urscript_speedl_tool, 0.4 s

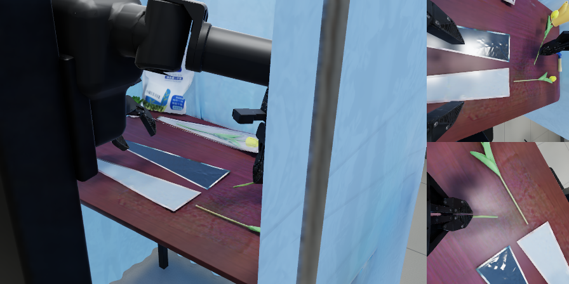R 121 766 1228, -23 97 -10, -38 1 93, 4. L -202 740 1354, 51 77 -38, -61 0 -80, 108. Camera 831, 0 47 88, 100 0 0

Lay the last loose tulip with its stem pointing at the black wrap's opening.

speedl(in_tool([0.008, 0.021, 0.003, -0.19, 0.00, 0.65]), a=5) # right
rq_move(255) # right
speedl(in_tool([0.000, 0.000, 0.000, 0.00, 0.00, 0.00]), a=5) # left
rq_move(0) # left
